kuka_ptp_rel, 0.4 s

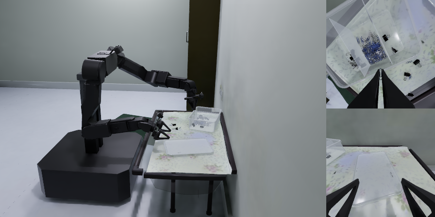R joints 5 5 -1 -106 -4 0 32, 438 -217 105, 93 1 -37, 2 -100 1, 99. L joints 55 -27 -53 61 53 -17 -75, 579 205 118, 21 -15 -97, -63 -77 -2, 6. Camera 598 -1754 828, -12 93 -34, 99 12 0

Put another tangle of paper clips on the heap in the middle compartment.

L: PTP_REL {A1 2.11, A2 5.92, A3 -0.84, A4 -12.82, A5 -2.35, A6 3.97, A7 3.02}
L: GRIP(1.4)
